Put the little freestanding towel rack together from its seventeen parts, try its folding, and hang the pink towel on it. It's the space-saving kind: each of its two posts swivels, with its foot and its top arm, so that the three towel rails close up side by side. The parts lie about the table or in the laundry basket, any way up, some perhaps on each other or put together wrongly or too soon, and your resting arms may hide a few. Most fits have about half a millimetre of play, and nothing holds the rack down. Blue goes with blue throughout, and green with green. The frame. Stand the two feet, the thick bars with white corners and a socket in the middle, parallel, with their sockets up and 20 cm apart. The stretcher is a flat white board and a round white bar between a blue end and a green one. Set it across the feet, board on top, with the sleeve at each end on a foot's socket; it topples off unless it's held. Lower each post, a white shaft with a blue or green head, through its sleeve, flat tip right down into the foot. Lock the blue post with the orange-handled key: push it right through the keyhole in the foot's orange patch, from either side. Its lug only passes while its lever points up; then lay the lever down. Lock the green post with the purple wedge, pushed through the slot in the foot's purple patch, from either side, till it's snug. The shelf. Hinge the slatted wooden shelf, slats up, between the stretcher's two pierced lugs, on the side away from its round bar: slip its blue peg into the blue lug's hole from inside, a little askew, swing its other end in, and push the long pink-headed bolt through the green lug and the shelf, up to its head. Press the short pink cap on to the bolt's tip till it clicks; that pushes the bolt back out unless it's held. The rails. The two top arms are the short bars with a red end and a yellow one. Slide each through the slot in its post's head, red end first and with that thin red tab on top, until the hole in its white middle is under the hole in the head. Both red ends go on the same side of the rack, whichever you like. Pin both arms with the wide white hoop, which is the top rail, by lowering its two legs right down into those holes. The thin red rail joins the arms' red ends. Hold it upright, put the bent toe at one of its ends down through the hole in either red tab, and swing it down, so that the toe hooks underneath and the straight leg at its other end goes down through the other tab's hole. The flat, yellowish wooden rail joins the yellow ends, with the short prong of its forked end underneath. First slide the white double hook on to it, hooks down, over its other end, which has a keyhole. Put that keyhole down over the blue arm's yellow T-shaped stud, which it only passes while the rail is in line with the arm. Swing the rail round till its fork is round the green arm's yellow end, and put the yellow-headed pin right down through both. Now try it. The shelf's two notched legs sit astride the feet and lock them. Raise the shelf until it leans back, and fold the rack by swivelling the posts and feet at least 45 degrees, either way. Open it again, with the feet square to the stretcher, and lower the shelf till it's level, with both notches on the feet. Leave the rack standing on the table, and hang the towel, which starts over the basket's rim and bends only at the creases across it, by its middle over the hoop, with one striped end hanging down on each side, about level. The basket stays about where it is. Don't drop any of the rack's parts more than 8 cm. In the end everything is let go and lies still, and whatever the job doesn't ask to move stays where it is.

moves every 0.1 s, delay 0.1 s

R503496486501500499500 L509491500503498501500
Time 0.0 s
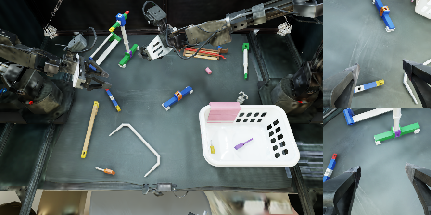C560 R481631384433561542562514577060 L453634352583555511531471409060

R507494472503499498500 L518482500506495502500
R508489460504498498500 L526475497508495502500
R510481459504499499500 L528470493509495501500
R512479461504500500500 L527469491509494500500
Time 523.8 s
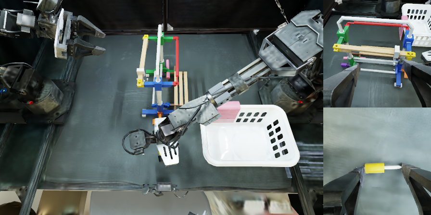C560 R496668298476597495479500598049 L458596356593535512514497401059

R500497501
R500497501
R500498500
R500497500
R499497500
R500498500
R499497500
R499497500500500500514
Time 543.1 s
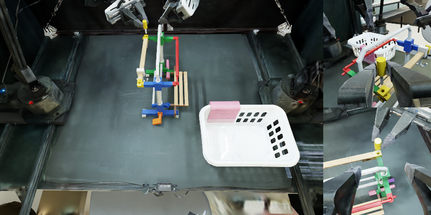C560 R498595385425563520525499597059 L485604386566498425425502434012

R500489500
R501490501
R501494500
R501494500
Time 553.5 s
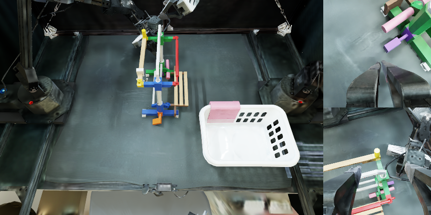C560 R498591385423561520525500597059 L494660407553575460447492415000

L506508500506499502500
L507509498506499502500
L506509496505499502500
L504510496505499503500
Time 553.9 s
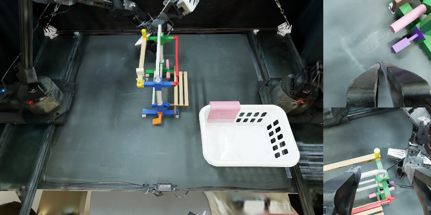C560 R498591385423561520525500597059 L496663408553578467449498414000

L503510495505499503500
L502509496504500503500
L501506496
L500504497
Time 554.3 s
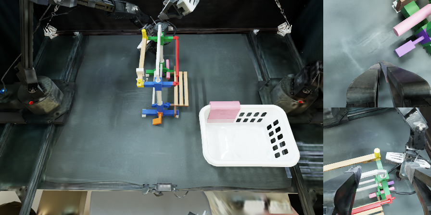C560 R498591385423561520525500597059 L497665407551581471450501413000

L499503498
L500503498
L500503498
L500502498
L500501498
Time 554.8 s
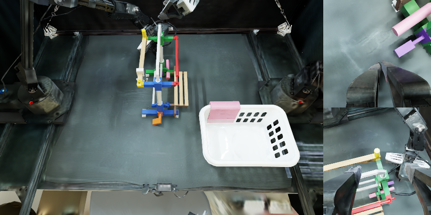C560 R498591385423561520525500597059 L497666407550581471450500413000

L500501498
hold
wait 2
L499499497501500501500
L499499493503499502500
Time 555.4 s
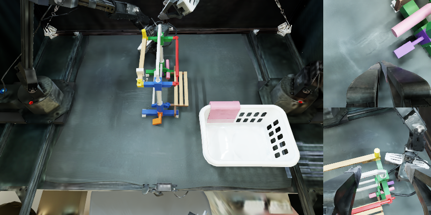C560 R498591385423561520525500597059 L497666407550582471450500414000

L500497491504500502500
L502493491505500501500
L502491495503500500500
L502491498
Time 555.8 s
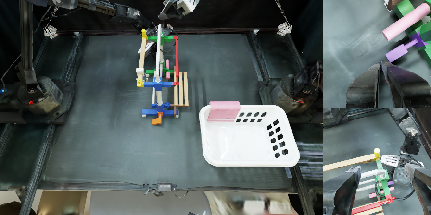C560 R498591385423561520525500597059 L497668403547585474450501413000

L501491498
L502490498
L503489496
L503489496
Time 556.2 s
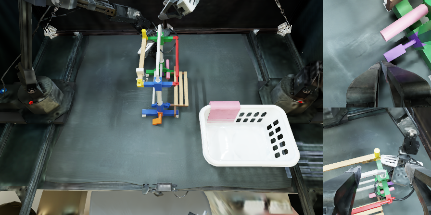C560 R498591385423561520525500597059 L496668403546585475451501413000

L503488497
L503489496
L503490496
L503491495
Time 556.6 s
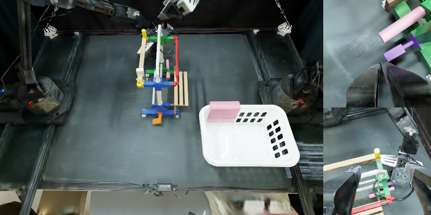C560 R498591385423561520525500597059 L496667402546585475451501413000

L503491494
L504491495
L504492495
L504491495
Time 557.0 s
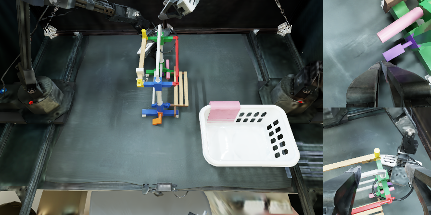C560 R498591385423561520525500597059 L496667402546585475451501413000

L504492495
L504491496
L503494497
L502496498
L501497499
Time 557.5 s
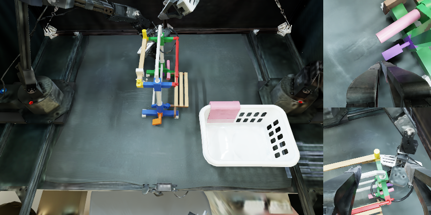C560 R498591385423561520525500597059 L497665401547585475451502413000

L501498499
hold
hold
hold
R510512497501501500460 L500498509
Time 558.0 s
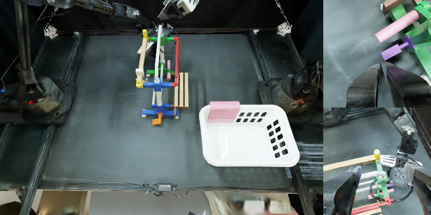C560 R498591385423561520525500597059 L497665401547585475450502413000

R520521496501502501460 L501494517
R528529494502502502460 L501492526
R520520495501502502473 L499496524
R521521494501502501488 L492493524501495502500
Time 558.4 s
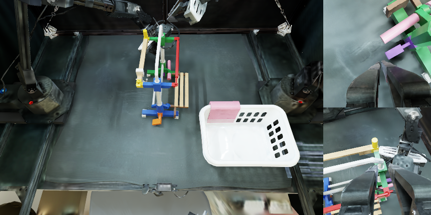C560 R504598384423559523527499596006 L498661403548584474449503414000

R525526492501501501500 L487487522502492504500
R529531490502501501500 L486478524503490504500
R520522492 L490479521504492501500
R518524491501499501500 L487478517504491501540
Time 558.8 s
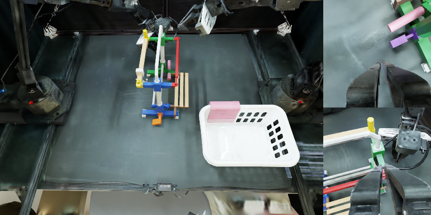C560 R512605383422557526530498595000 L495657407546586478456501410000

R520530489501499501500 L482476513504488502540
R524536489501499501500 L477472512505486503540
R517525491 L483482511504490502530
R514529490501498501500 L483482507505490502516
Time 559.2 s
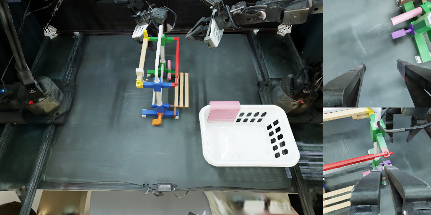C560 R519614380421555526530497595000 L490648409546588487468504405049

R514535489502498501500 L481480503505488502506
R515542488502497502500 L479473502506486501500
R511531490501497501500 L485483502505491500500
R508531489501496500500 L486482497505491499500
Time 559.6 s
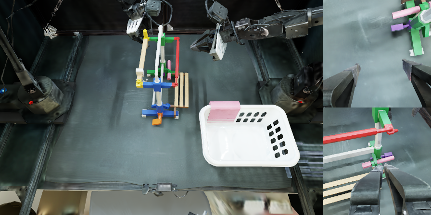C560 R523623378419551527529496596000 L485639408546589498482508402059

R507536487501495501500 L485479493505489498500
R507542484502493501500 L484472488506488497500
R505531488501495500500 L489482493505492498500
R504529487500495500500 L490483490505493497500
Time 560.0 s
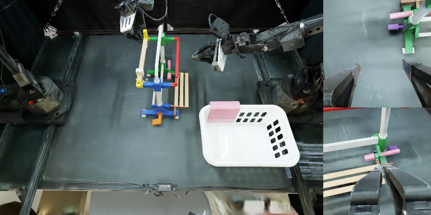C560 R525633375416548524525494597000 L480630403549587508494513401059

R503531486500495501500 L489482486505492495500
R503534484500494501500 L488476481506492493500
R503527487500495500500 L492484487505495495500
R504526486500495500500 L492486486504496494500
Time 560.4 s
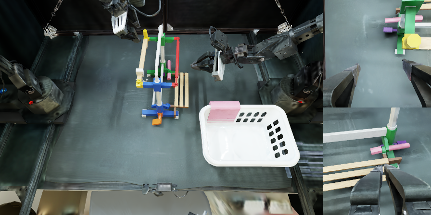C560 R525641372413545521520495598000 L477621396554583517505517402059

R506529483499494501500 L491486484503495493500
R506531481499493501500 L490481478504495491500
R505524485499495500500 L494488485504497494500
R507523484499495500500 L494489484502498492500
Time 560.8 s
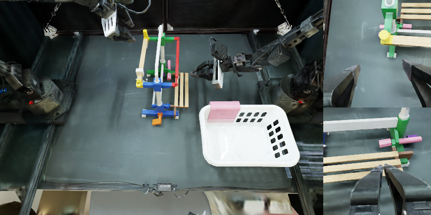C560 R525648369411542516515496599000 L474613387561576522512519403059

R509524482498494501500 L492489481501497490500
R511528479498493502500 L490485475501497488500
R510521484498495501500 L495491484502499492500
R507524485499496500500 L494492484501500492500
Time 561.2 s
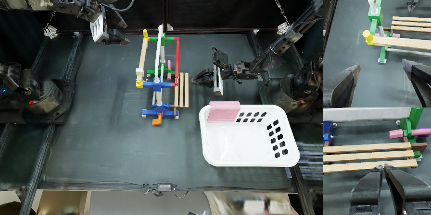C560 R525655364408539510510498599000 L470606378571566524518517403059

R505530486499496499500 L491491482499500490500
R504532486498496500500 L490490477499501489500
R503521490499497500500 L489491476498502488500
R502510493 L490493479498502488500
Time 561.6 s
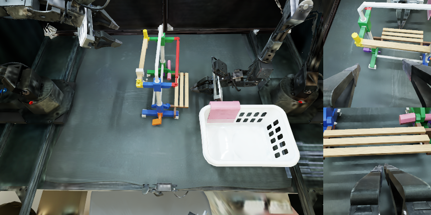C560 R526663361408538507508499600000 L465601369580555522520510403059

R503504494 L492496482498502490500
R504503495 L497498489500502494500
R504503496 L498502492500502496500
R504503496 L498503493499501497500
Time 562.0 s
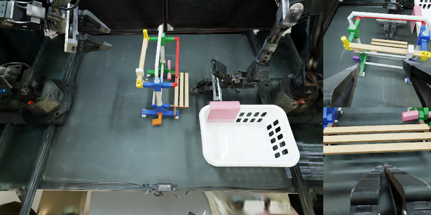C560 R526664361407537507507499600000 L461596361588544517518503402059

R504502496 L499503493499501497500
R504502497 L500503494500502498500
R502502497 L501504497500501498500
R503502498 L502504497500501499500
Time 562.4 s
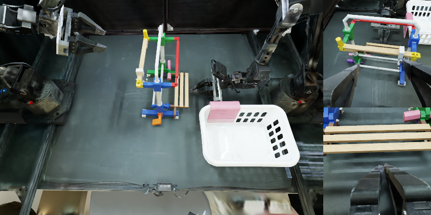C560 R526664360407537506506499600000 L458595358591538514516498401059

R502501499 L503505497500501499500
R502501500 L503505496501501499500
L503505498
L504506500
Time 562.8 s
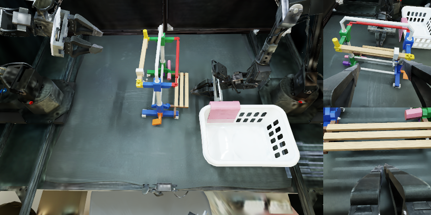C560 R526665360408538505506499600000 L457594356593534512515494401059

L506507503502500503500
L506508504502499503500
L507508504502499503500
L507507505503499503500
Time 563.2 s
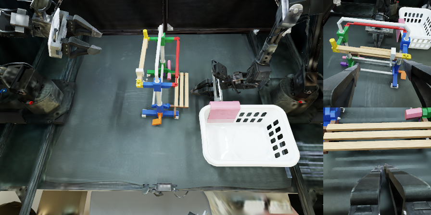C560 R526665360408538505506499600000 L457594355594534511513494401059

L506506504502499503500
L504504503
L502500501
L501498501
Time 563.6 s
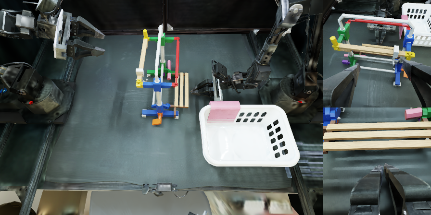C560 R526665360408538505506499600000 L458596355592536512514496401059

hold
hold
L500498500
L500498500
hold
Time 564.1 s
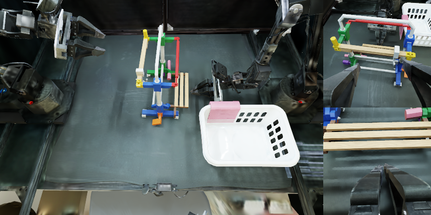C560 R526665360408538505506499600000 L458596356592536512514496401059

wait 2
R489500500
R477499500
R478492500
R484484498
R491476499
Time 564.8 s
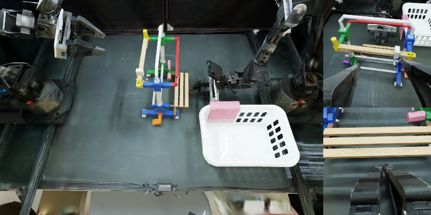C560 R523664360408540506506499600000 L458596356592536512515497401059

R494473499
R493472499
R493473499
R490475499
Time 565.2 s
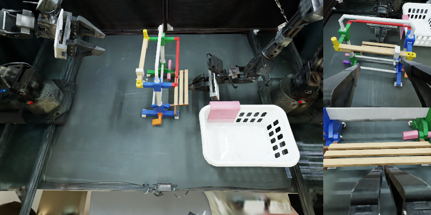C560 R521656360408539506506499600000 L458596356592536512515497401059

R486474499
R481475499
R478475500
R475477500
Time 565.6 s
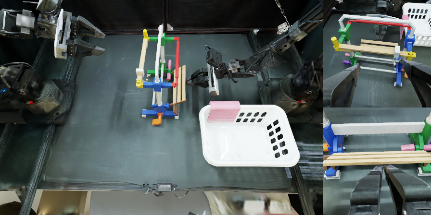C560 R518649360409540506506499600000 L458596356592536512515497401059

R472479500
R471481500
R470484500
R478488500
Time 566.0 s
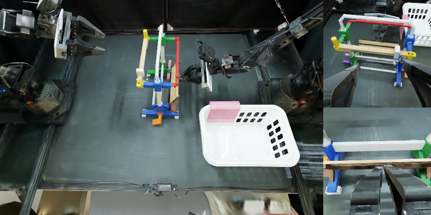C560 R511643361408540506506498600000 L458596356592536512515497401059

R480492500
R480495500
R484496499
R484496498
